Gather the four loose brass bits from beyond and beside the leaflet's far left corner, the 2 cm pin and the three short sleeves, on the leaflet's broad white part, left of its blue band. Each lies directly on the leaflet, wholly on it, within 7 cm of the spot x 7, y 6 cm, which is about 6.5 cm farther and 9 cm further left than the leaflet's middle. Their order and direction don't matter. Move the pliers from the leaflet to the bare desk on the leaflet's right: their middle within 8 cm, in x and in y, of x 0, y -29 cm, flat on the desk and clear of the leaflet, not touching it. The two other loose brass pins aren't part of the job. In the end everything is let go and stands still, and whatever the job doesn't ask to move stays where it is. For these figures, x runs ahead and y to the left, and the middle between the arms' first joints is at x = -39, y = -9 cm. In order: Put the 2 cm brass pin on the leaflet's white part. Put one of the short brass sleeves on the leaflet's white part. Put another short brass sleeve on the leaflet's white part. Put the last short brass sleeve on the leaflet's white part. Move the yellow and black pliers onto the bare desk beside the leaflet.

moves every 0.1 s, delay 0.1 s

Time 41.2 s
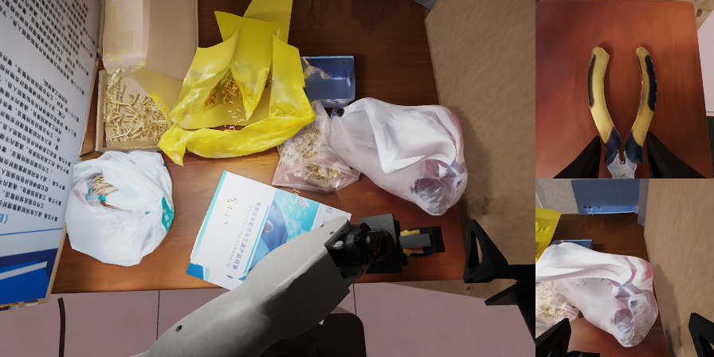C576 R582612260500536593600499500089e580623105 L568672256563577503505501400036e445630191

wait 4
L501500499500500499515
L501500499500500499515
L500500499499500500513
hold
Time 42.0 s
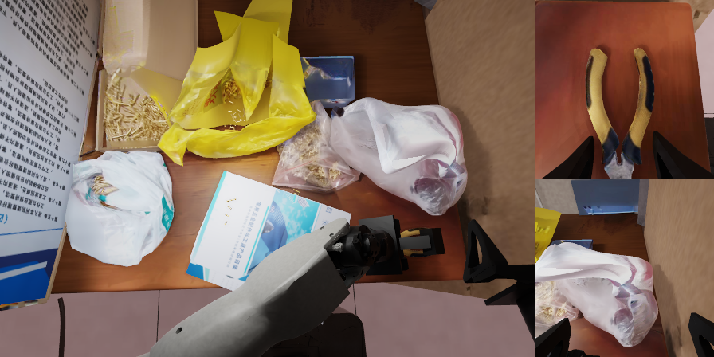C576 R582612260500536593600499500089e580623105 L569672255564577503504501400047e445630191

L500499503
L499500502
hold
L499489501
L498479500
L488469497501500494500
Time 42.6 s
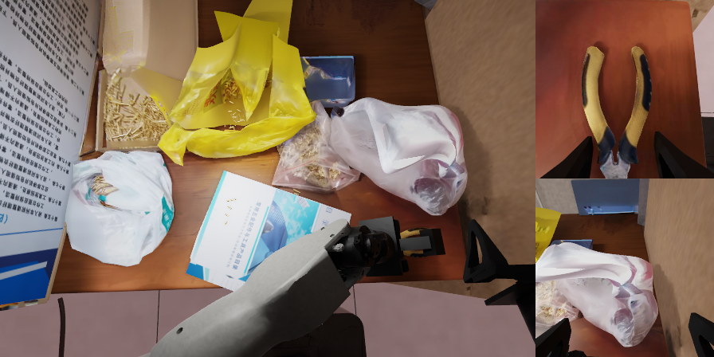C576 R582612260500536593600499500089e580623105 L568671254563577503505499400048e444630190

L476463497501500489500
L469475497501500491500
L473492490500500494500
L487500489499501497500
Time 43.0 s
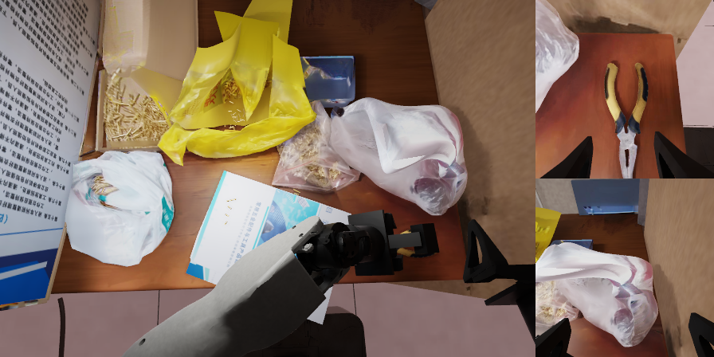C576 R582612260500536593600499500089e580623105 L561657256573569505506502400048e436629187

L496500493
L501499497
L501498501
L500498502
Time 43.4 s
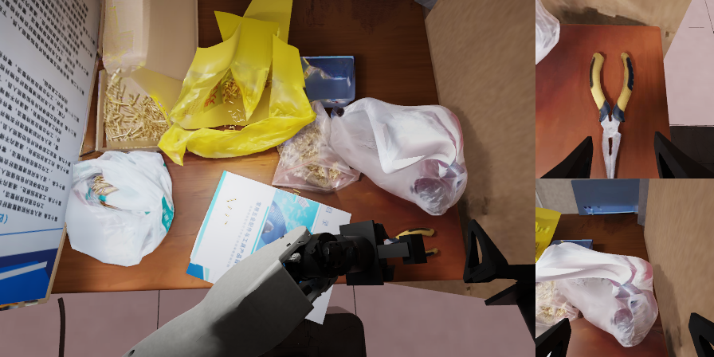C576 R582612260500536593600499500089e580623105 L559658252574568503505499400048e433629184

L500498502
hold
hold
hold
hold
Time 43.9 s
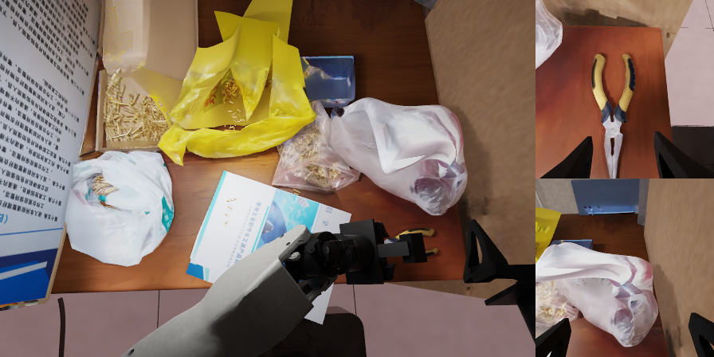C576 R582612260500536593600499500089e580623105 L559658252574567503505500400048e433629184

hold
hold
hold
hold
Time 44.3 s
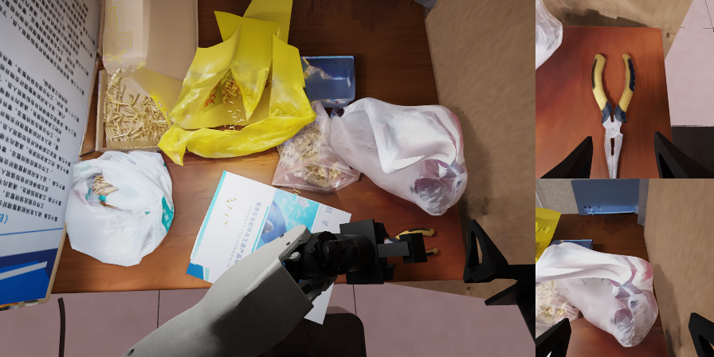C576 R582612260500536593600499500089e580623105 L559658252574567503505500400048e433629184

hold
hold
hold
hold
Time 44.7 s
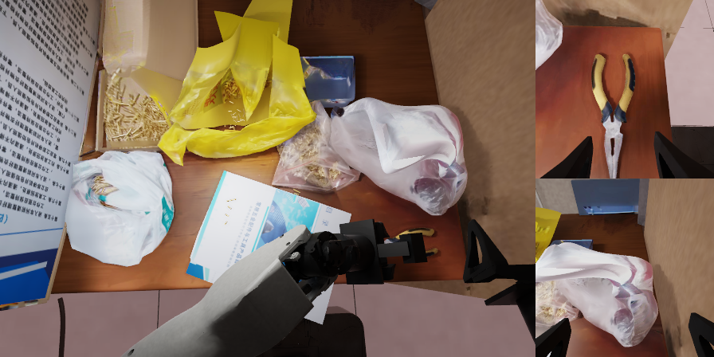C576 R582612260500536593600499500089e580623105 L559658252574567503505500400048e433629184

hold
hold
hold
hold
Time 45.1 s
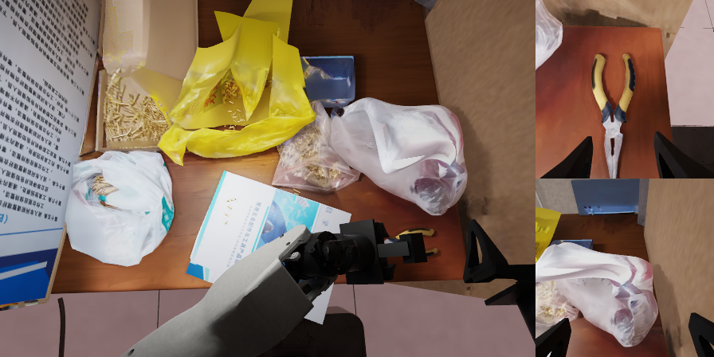C576 R582612260500536593600499500089e580623105 L559658252574567503505500400048e433629184

done
